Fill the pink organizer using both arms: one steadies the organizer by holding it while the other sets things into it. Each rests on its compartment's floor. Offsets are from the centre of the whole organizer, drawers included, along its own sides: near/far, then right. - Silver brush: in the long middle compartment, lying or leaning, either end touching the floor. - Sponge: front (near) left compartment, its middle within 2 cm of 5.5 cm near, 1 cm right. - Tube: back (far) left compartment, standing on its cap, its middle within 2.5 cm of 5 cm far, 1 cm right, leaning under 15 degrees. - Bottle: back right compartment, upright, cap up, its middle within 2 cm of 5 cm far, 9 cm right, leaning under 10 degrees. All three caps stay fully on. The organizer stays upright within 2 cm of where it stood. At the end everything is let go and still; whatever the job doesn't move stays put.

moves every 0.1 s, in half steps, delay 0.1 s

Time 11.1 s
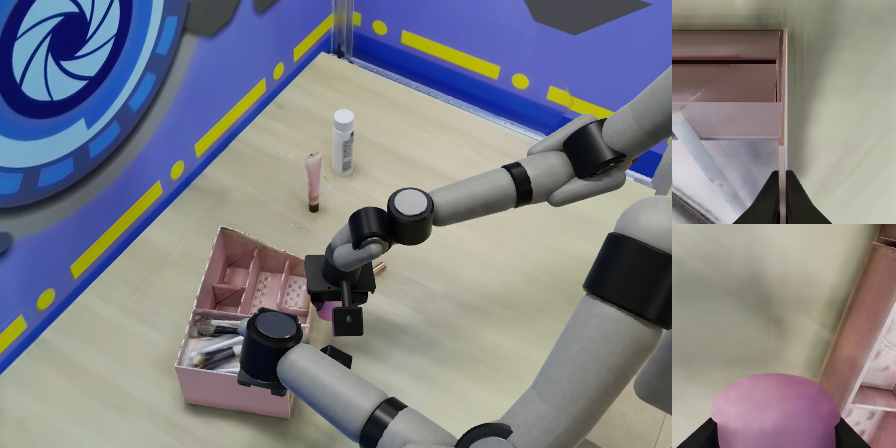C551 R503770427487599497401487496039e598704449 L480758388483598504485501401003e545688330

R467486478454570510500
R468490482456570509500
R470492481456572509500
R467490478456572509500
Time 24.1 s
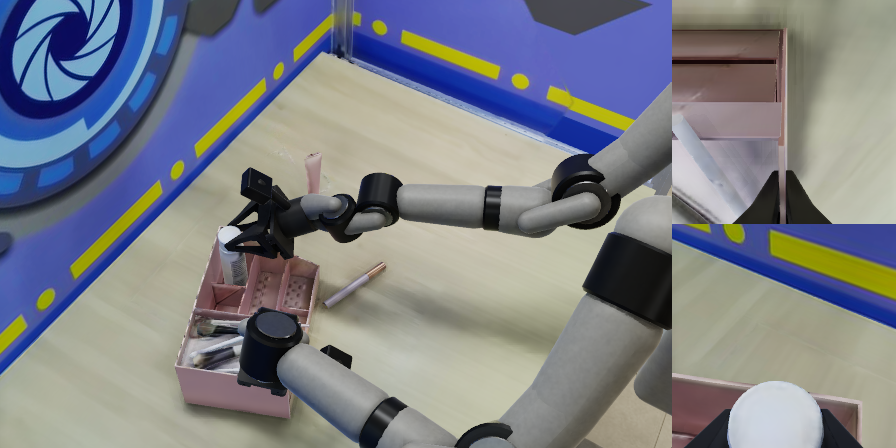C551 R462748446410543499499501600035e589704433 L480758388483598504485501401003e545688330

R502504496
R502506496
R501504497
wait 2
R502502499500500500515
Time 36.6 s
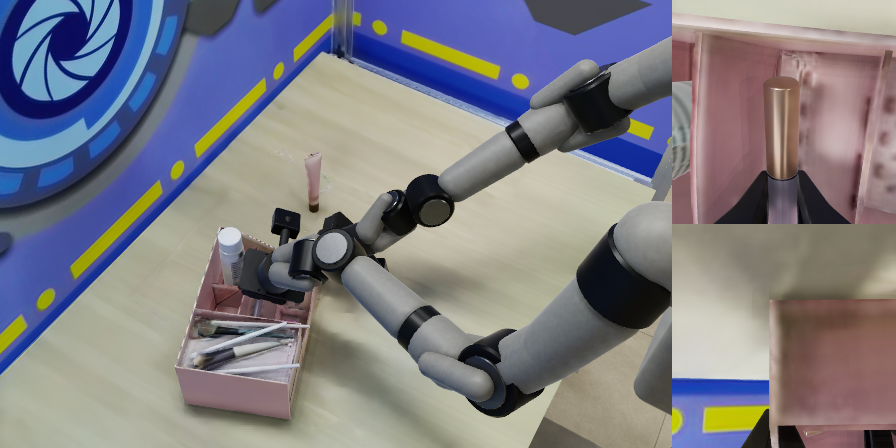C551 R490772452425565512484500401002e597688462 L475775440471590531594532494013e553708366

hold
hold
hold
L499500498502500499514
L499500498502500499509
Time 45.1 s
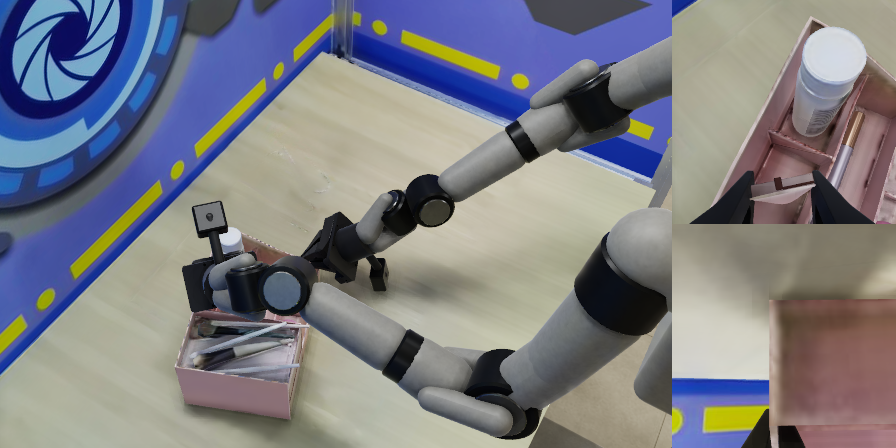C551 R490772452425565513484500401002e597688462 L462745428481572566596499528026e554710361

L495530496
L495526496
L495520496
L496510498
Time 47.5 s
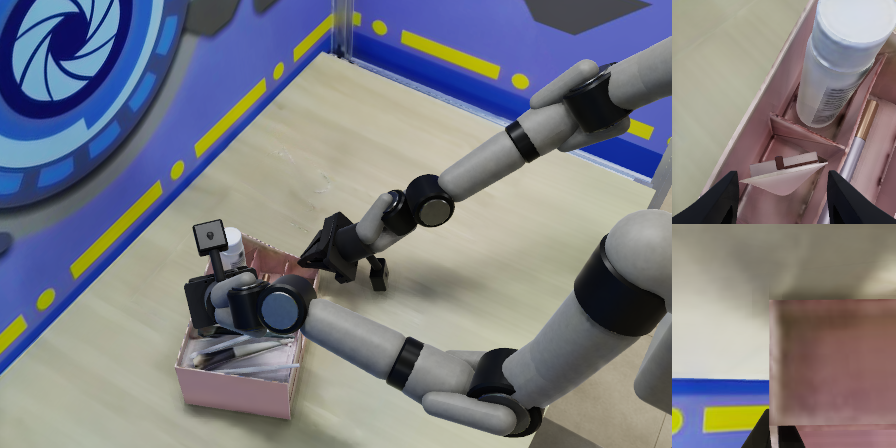C551 R490772452425565513484500401002e597688462 L461753427480572567595498530040e555711362

L498492504
L501484494
L505474485
R500500500500500500519 L513460468
R500500500500500500519 L520454452
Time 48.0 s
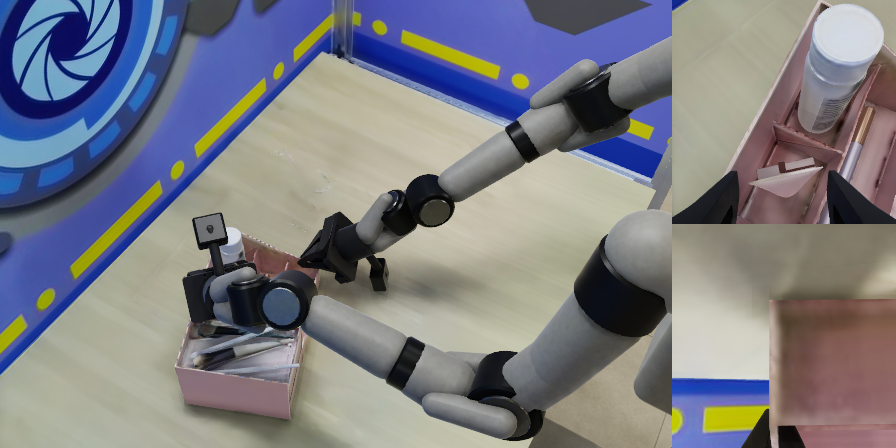C551 R490772452425565513484500401005e597688462 L461747426480571568596500529040e555712359

R506488499500500500512 L530440439
R512478497 L537424435
R522460501 L532434449
R533452508 L525458468
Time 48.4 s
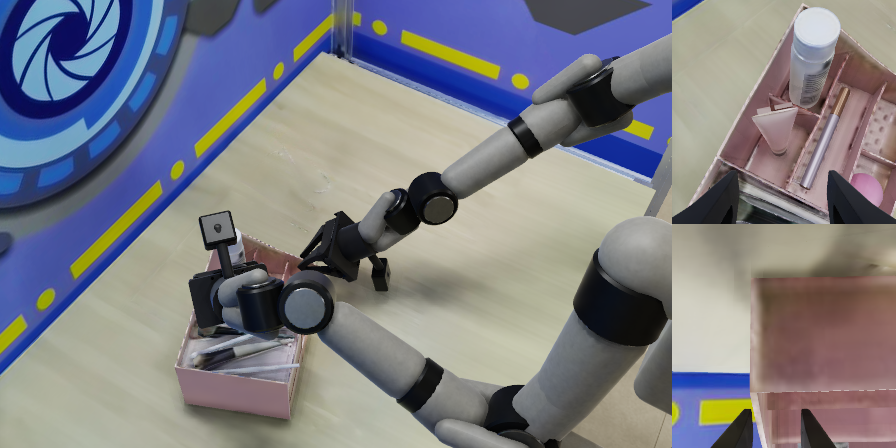C551 R492769450424564512484499401020e599686465 L466733415479571567596500530040e558714350

R549430510 L519488486
R562412509 L510500494
R566404508 L504504495
R566408511 L503502498
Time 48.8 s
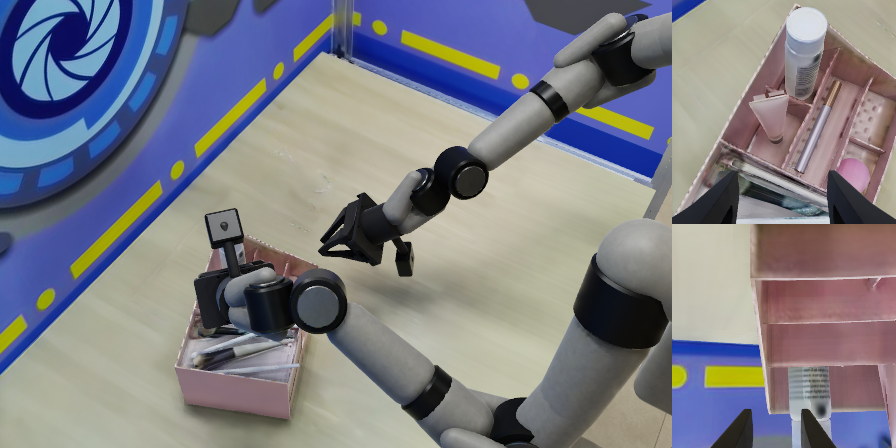C551 R501753447424564511484498401020e607677476 L469729412479571567596500529040e558714347

R551436511 L503502498
R535458511
R520484509
R510498508
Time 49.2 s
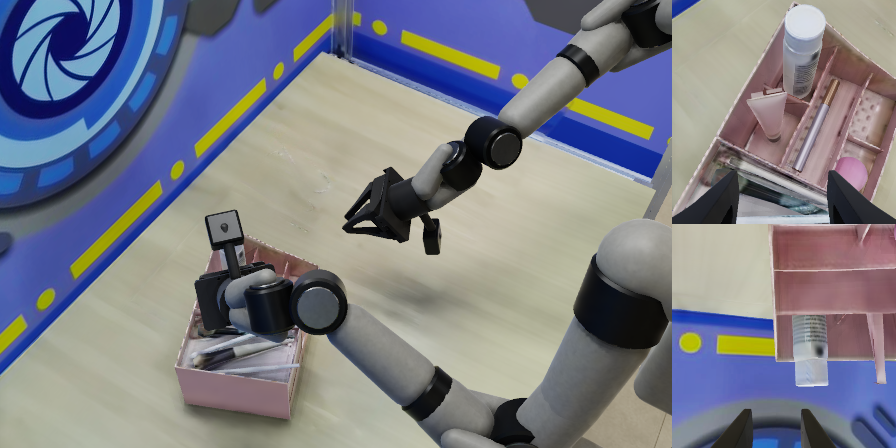C551 R509741448424564512484499401020e614667483 L469730412480571567596499529040e558714347

R505504504
R507504503
R507504503
R504504502
R504502502
hold
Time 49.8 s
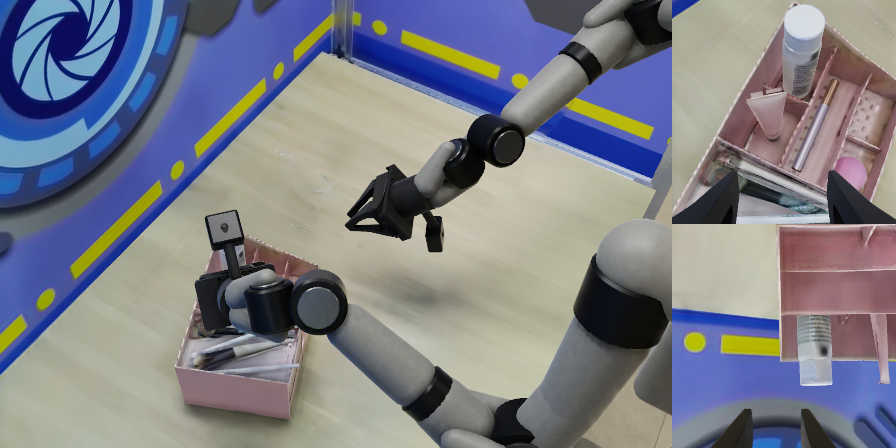C551 R510741448425564513483500401020e615666483 L469729412480571567596499529040e558714347

hold
hold
hold
hold
hold
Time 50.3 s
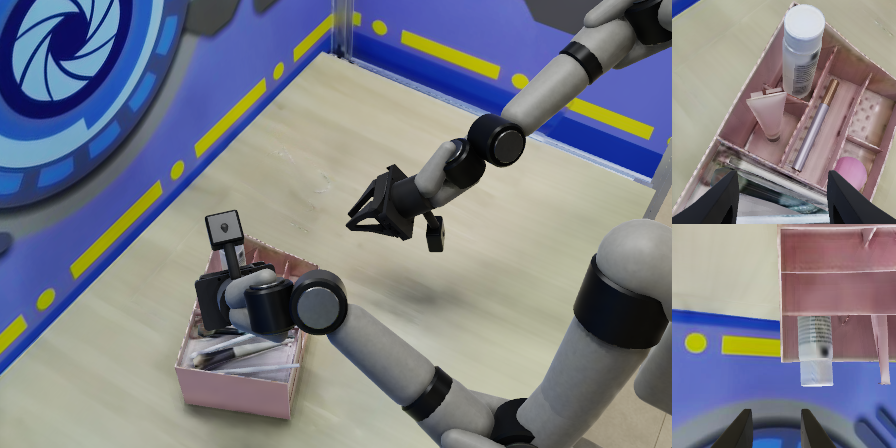C551 R510741448425565513483500401020e615666483 L469729412480571567596499529040e558714347

hold
hold
hold
hold
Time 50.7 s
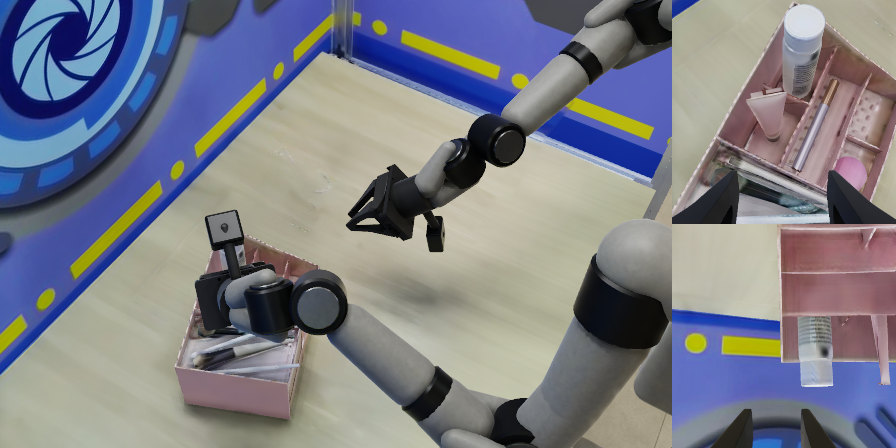C551 R510741448425565513483500401020e615666483 L469729412480571567596499529040e558714347

hold
hold
hold
hold
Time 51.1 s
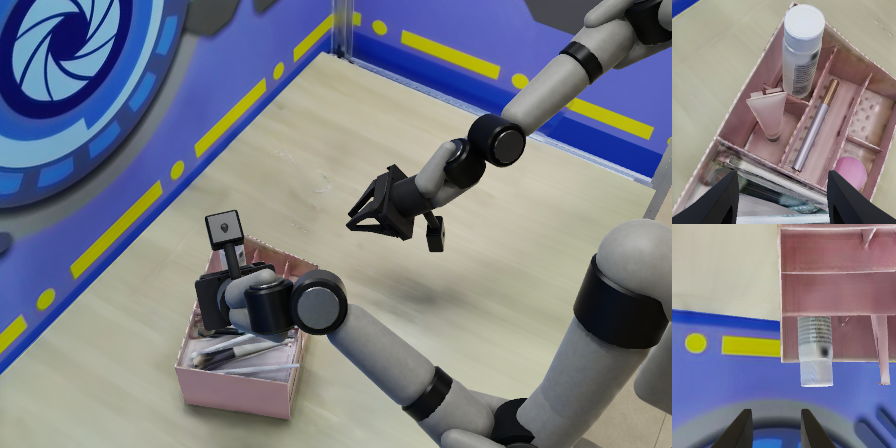C551 R510741448425565513483500401020e615666483 L469729412480571567596499529040e558714347

done
